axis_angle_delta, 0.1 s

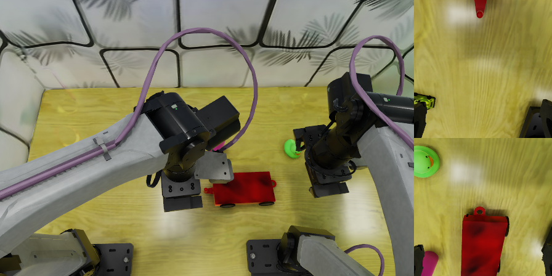R 171 -255 159, 0 0 -100, -99 -14 0, 90. L 148 20 162, -1 1 -100, -99 -11 1, 89. Camera 6 -2 700, 40 -6 -91, -3 -100 5

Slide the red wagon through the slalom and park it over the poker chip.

right position: -0.8 3.9 -0.9; rotation: 0.02 0.11 -0.99 4.0
left position: -0.5 4.6 0.5; rotation: -0.34 0.02 -0.94 1.6; gripper: 9.0
